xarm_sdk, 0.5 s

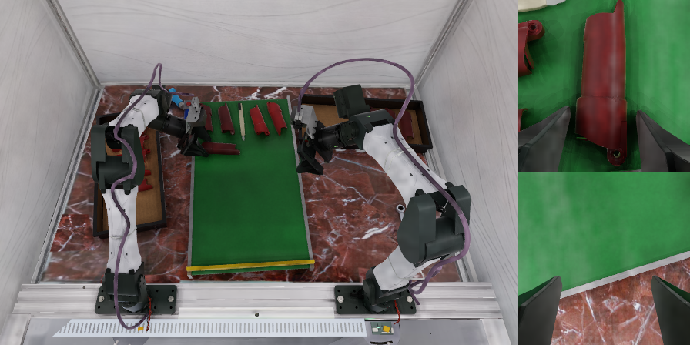R 330 -119 174, 17 73 -66, 97 -24 -1, 73. L 444 152 60, -7 -88 -48, -100 7 0, 52. Camera -182 6 952, 51 -1 -86, 0 -100 1
right.set_servo_cartesian([330.1, -119.4, 174.3, -179.0, -49.0, 75.4])
right.set_gripper_position(703)
left.set_servo_cartesian([444.5, 152.1, 59.5, -179.9, -61.6, -94.4])
left.set_gripper_position(498)

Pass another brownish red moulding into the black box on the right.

right.set_servo_cartesian([330.1, -119.4, 174.3, -178.9, -49.0, 75.2])
right.set_gripper_position(704)
left.set_servo_cartesian([444.7, 153.5, 61.3, -180.1, -61.4, -94.1])
left.set_gripper_position(152)
